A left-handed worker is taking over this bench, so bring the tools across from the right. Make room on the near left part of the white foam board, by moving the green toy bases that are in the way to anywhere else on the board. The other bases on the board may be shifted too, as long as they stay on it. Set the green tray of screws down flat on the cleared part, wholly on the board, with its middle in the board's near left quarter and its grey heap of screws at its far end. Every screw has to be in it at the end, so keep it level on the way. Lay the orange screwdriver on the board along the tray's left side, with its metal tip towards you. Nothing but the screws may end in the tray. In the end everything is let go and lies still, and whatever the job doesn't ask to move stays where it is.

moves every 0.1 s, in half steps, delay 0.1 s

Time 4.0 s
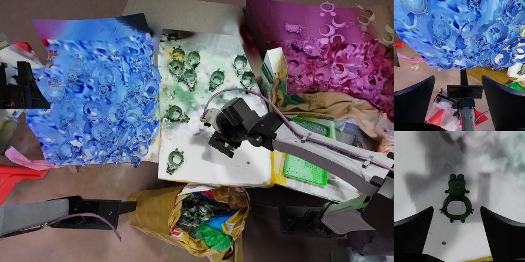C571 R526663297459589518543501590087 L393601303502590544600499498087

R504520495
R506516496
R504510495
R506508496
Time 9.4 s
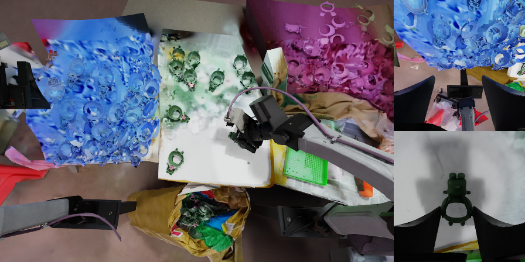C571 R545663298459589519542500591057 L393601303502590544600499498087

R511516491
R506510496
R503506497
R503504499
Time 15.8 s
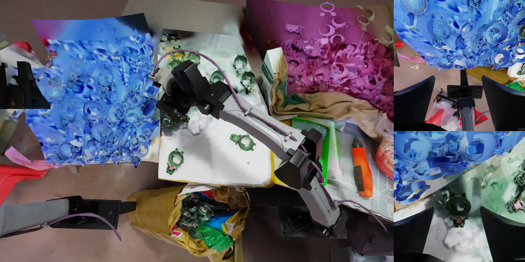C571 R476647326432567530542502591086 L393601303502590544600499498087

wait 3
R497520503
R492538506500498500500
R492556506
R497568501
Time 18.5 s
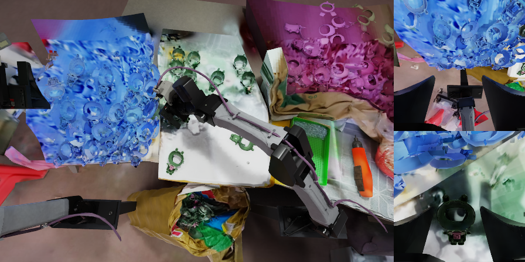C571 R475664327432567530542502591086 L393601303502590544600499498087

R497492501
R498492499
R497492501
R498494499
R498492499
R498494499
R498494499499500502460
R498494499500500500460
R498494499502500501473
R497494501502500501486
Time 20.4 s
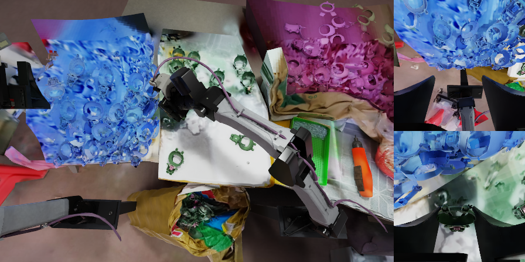C571 R475655327433568529542502591057 L393601303502590543600499498087

R499486502
R499484504
R499484504
R499484504
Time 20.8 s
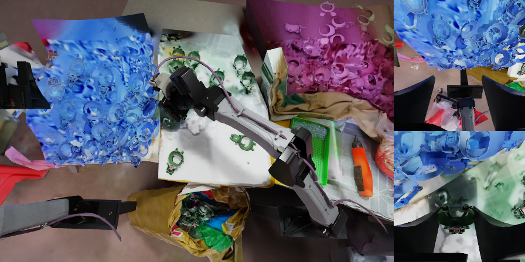C571 R475654327433568529542502591057 L393601303502590543600499498087

R499490504
R499494502
R501496503
R502498501
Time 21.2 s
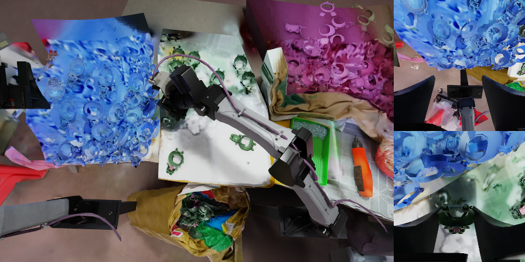C571 R475652328432567530542502591057 L393601303502590543600499498087

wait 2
R515478486500488500490
R530454474500476500490
R548452451499466502490
R558454442499462504490
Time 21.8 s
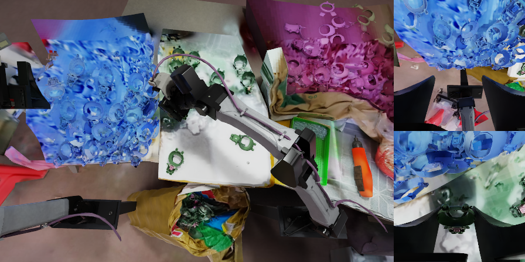C571 R477649323431568524534501594057 L393601303502590543600499498087

R564470444499462504490
R564490442499462504490
R566506436497462501490
R568512430496460501490
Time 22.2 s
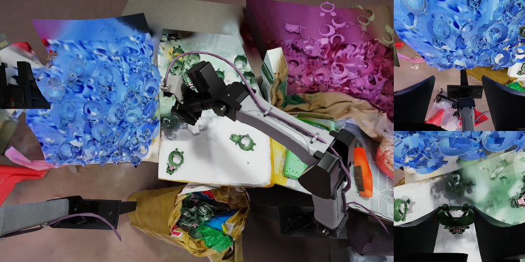C571 R487644316428567514520501598057 L393601303502590543600499498087

R545506450497470503490
R547502450498470506490
R556506441497468503490
R568508432497464503490
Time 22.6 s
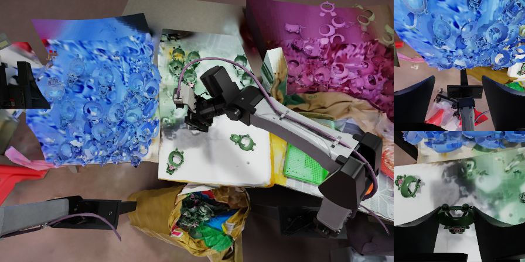C571 R495644309426568503505501600057 L393601303502590543600499498087

R549504449497472503490
R550504447496470505490
R557510439495468502490
R571514429495464502490
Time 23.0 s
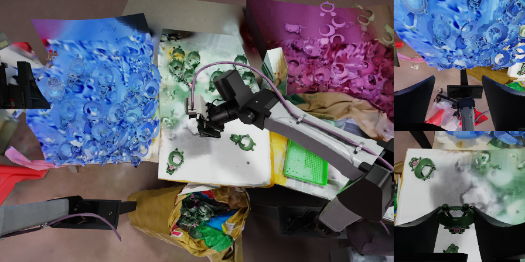C571 R505644300427568491489502599057 L393601303502590543600499498087

R549506449496472505490
R547504448497470508490
R555508438496468505490
R569512428494464504490
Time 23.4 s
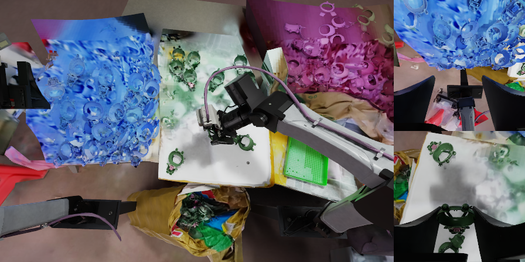C571 R514644292430568481476502597057 L393601303502590543600499498087

R547506448497472508490
R545504450499472508490
R554508440496470507490
R566510430494466504490
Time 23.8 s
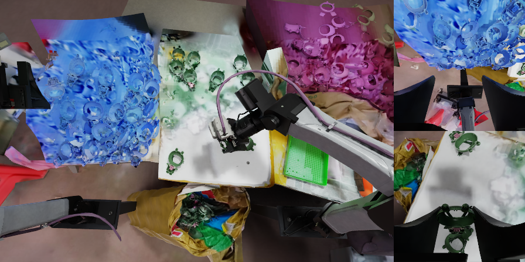C571 R521644286432568472464502593057 L393601303502590543600499498087

R544508452497474508490
R541516455499472510490
R551526443495468509490
R554530442494470506490
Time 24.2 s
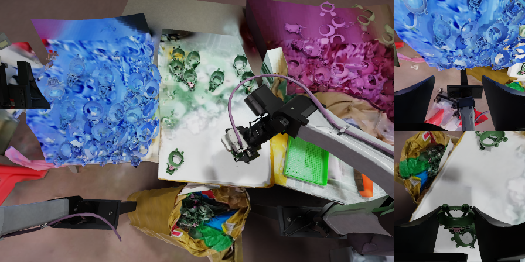C571 R530644278437568463451503587057 L393601303502590543600499498087

R533544460499478510490
R517554474499488510490
R514562477494496506490
R514556477490498505490
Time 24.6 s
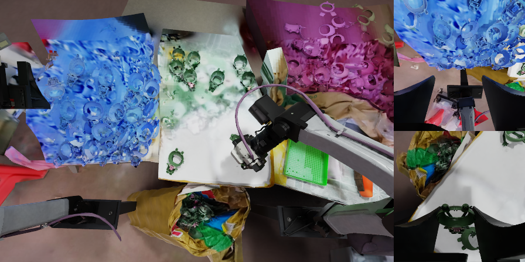C571 R535651274441568457442500581057 L393601303502590543600499498087

R512546479489500502490
R509542480489502502490
R507540479487502502490
R510540478485502499490
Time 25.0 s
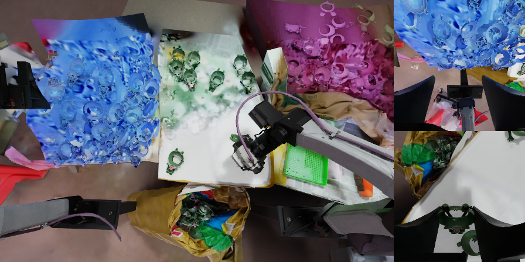C571 R536656273440568458441497581057 L393601303502590543600499498087

R510538478485502499490
R510540478484502499490
R510542478484502499490
R510544478484502499490
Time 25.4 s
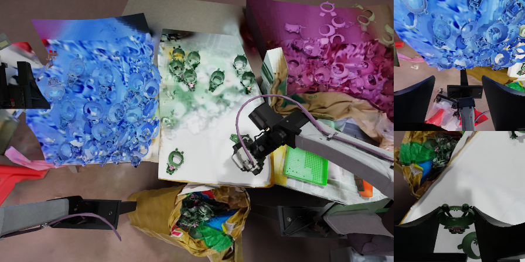C571 R536658273440568459441496580057 L393601303502590543600499498087

R510538478484502499490
R510532478484502499490
R509526480484502499490
R510526478484502499490
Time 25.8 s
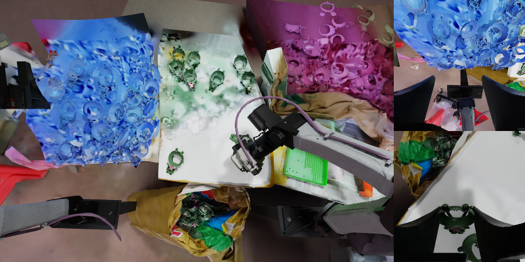C571 R536660273440568458441497580057 L393601303502590543600499498087

R510526478484502499490
R510526478484502499490
R509526480484502497490
R509526480487500495490
R509524480489500494490
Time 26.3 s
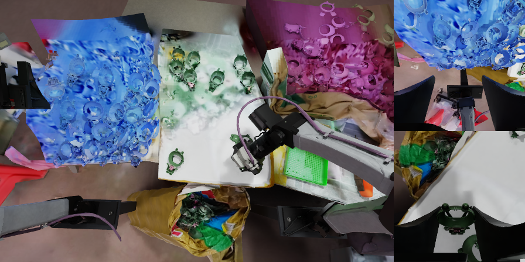C571 R535660273437565457441497581057 L393601303502590543600499498087

R510524482490500492490
R512524483490500492490
R511522485492500493490
R511522485492500491490
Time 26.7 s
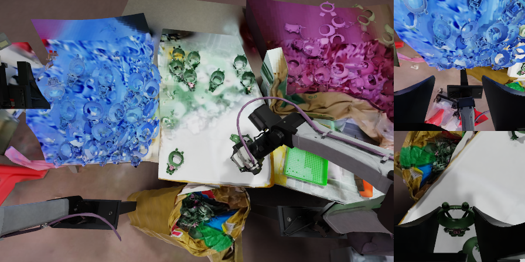C571 R535660273437564456441497581057 L393601303502590543600499498087

R513520487495502490490
R514518490495502490490
R515518493496502488490
R515516494496502488490
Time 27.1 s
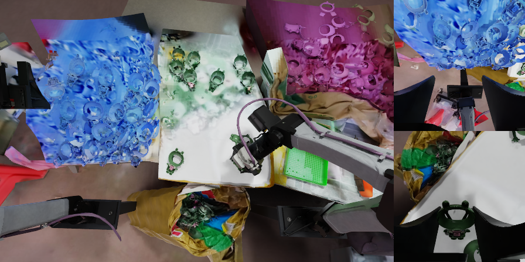C571 R535661272436562455441497581057 L393601303502590543600499498087

R515516494498502489490
R515514494498502489490
R515514494498502489490
R514512496498502489490
R513512498498504489490
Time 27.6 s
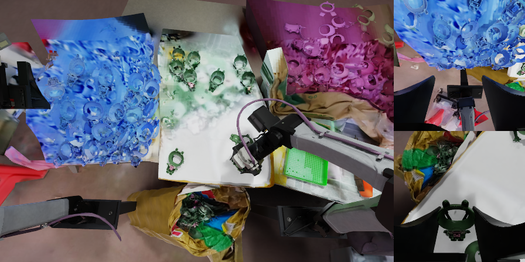C571 R535661271436562454441498581057 L393601303502590543600499498087

R513510500499502491490
R510508501501502492490
R506506500
R503504503
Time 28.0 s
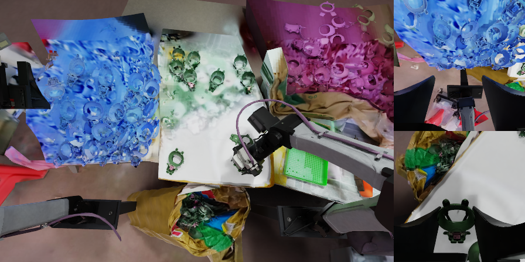C571 R536663271438563454442502581057 L393601303502590543600499498087

R501500504
R498496506
R494494504
R495494502
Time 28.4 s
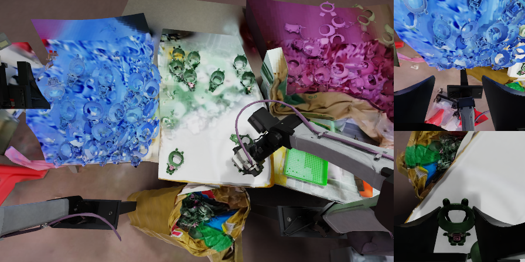C571 R537664271440565454442503582057 L393601303502590543600499498087

R495494502
R495494502
R493494502
R493494502
R495494502
R496494505503500503523
R497496503503500503523
R495494502501500504517
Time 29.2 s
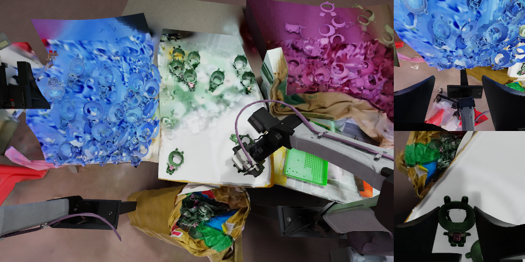C571 R538664271441567455442504582070 L393601303502590543600499498087

R492490499498500506500
R489488501499500508500
R489488501499500508500
R491466501500500506500
